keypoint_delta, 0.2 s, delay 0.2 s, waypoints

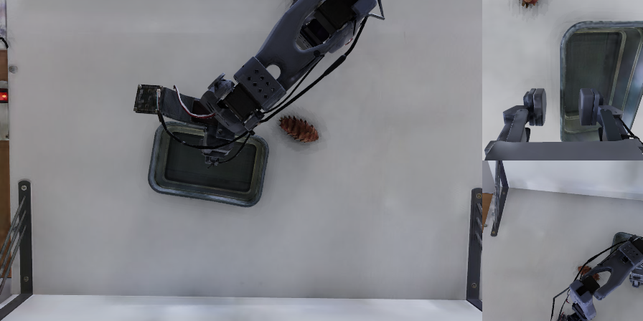R -32 663 0, -19 97 -15, -15 -18 -97, 39. Camera 729, 1 100 -7, 100 -1 0

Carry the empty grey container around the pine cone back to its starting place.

R500514500499499496501501504
